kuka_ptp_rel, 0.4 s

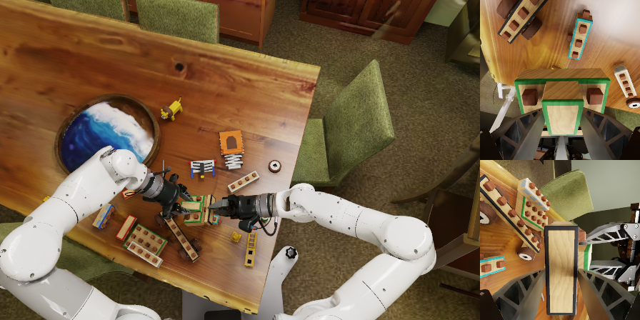R joints 15 -36 -47 -110 -16 -29 -16, 361 45 209, 6 94 -34, 17 33 93, 31. L joints -47 -49 68 -96 104 3 61, 373 116 223, -17 -56 -81, 99 -11 -13, 31. Camera 55 -39 1285, 41 -1 -91, -4 -100 -1

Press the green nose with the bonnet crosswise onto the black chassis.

R: PTP_REL {A1 0.01, A2 -0.30, A3 0.10, A4 -0.13, A5 0.31, A6 0.34, A7 0.14}
R: GRIP(18.3)
L: PTP_REL {A1 0.07, A2 0.07, A3 0.03, A4 0.05, A5 0.09, A6 0.07, A7 0.00}
L: GRIP(18.3)
